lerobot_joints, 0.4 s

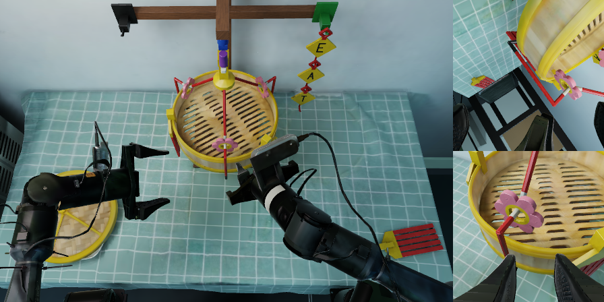R joints 58 71 -64 -40 46 51, 259 -45 309, 72 36 -59, 44 -90 -1, 28. L joints 6 63 -54 -61 71 -53, 238 131 298, 33 -77 -54, 83 -3 55, 94. Camera 0 -10 949, 41 1 -91, 0 -100 -1
{"right_j1.pos": 58.2, "right_j2.pos": 70.8, "right_j3.pos": -64.3, "right_j4.pos": -40.0, "right_j5.pos": 45.7, "right_j6.pos": 51.2, "right_grip.pos": 28, "left_j1.pos": 6.2, "left_j2.pos": 63.3, "left_j3.pos": -53.6, "left_j4.pos": -60.8, "left_j5.pos": 71.0, "left_j6.pos": -53.3, "left_grip.pos": 94}

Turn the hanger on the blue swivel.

{"right_j1.pos": 70.6, "right_j2.pos": 77.7, "right_j3.pos": -60.5, "right_j4.pos": -66.5, "right_j5.pos": 50.1, "right_j6.pos": 85.1, "right_grip.pos": 29, "left_j1.pos": 6.2, "left_j2.pos": 63.3, "left_j3.pos": -53.6, "left_j4.pos": -60.8, "left_j5.pos": 71.1, "left_j6.pos": -53.3, "left_grip.pos": 95}
